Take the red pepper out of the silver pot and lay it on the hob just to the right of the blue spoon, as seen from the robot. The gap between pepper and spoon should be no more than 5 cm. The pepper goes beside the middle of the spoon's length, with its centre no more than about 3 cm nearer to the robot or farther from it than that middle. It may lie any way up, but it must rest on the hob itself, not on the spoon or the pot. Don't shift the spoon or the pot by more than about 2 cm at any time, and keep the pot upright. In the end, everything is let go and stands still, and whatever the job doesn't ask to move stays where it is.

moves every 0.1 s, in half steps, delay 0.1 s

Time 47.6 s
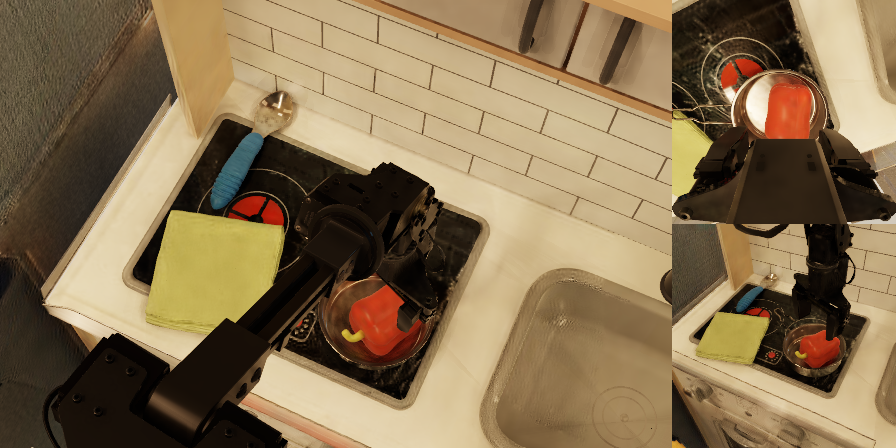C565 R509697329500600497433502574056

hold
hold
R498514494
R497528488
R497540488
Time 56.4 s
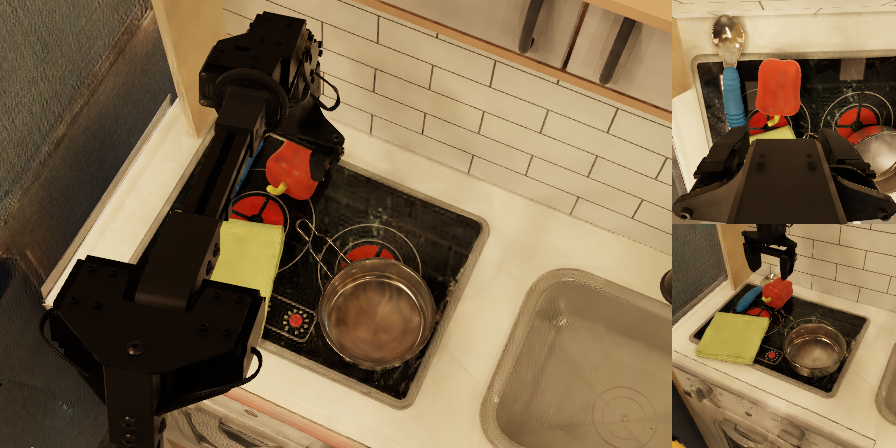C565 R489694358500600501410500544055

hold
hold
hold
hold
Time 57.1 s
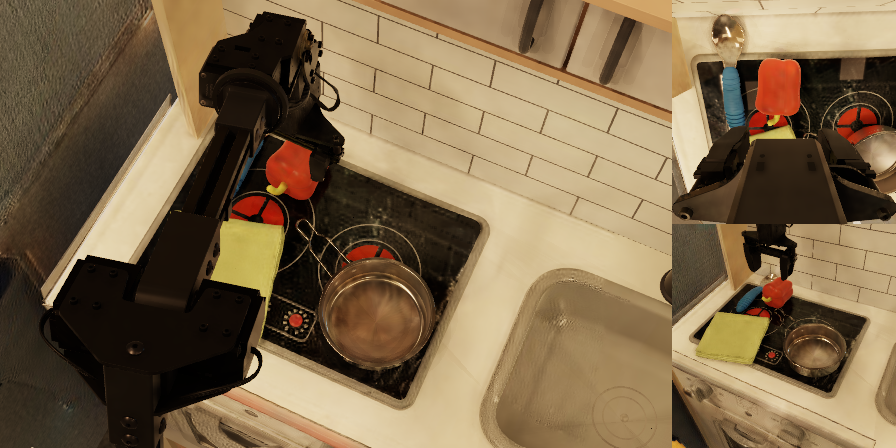C565 R489694358500600501410500544055

done
